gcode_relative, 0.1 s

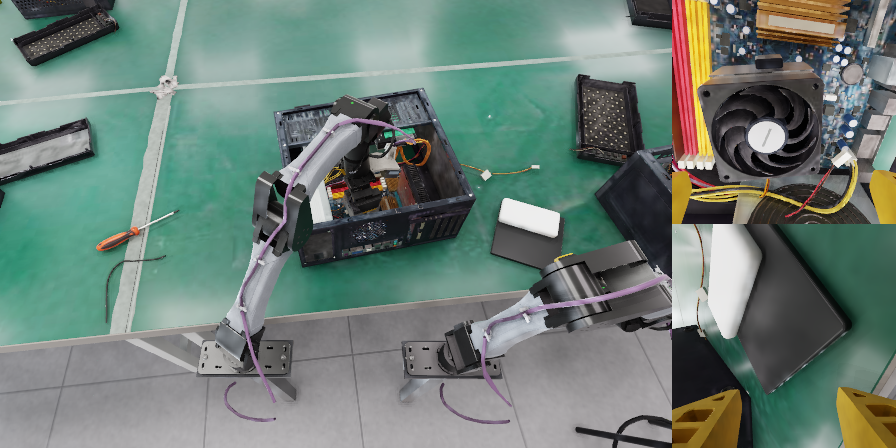R 183 -493 61, 77 19 -61, -58 -21 -79, 48. L 369 -31 122, -6 -7 -100, -94 -33 8, 93. Camera -164 1 876, 50 3 -86, 1 -100 -3

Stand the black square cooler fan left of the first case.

T1 G91 G1 X-1.3 Y-0.3 Z4.5 A0.0 B0.0 C0.0 S48.4
T2 G91 G1 X0.0 Y0.0 Z0.0 A-0.2 B0.0 C0.1 S93.0
